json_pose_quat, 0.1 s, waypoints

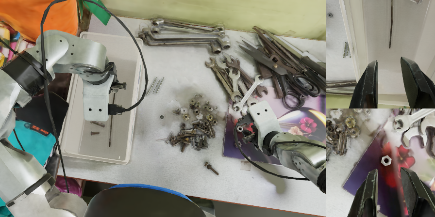R 252 -207 60, 38 25 -89, 53 -85 -1, 24. L 283 152 156, 5 1 -100, -9 100 1, 23. Camera 98 -2 722, 26 4 -96, 14 -99 0
{"right": {"position": [0.252, -0.207, 0.060], "rotation": [0.067, -0.934, -0.270, -0.224], "gripper": 0.024}, "left": {"position": [0.283, 0.152, 0.156], "rotation": [0.024, -0.043, 0.999, 0.004], "gripper": 0.023}}

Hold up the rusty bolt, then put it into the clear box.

{"right": {"rotation": [0.067, -0.934, -0.267, -0.227]}, "left": {"position": [0.258, 0.092, 0.163], "rotation": [-0.058, -0.184, 0.981, -0.036], "gripper": 0.024}}
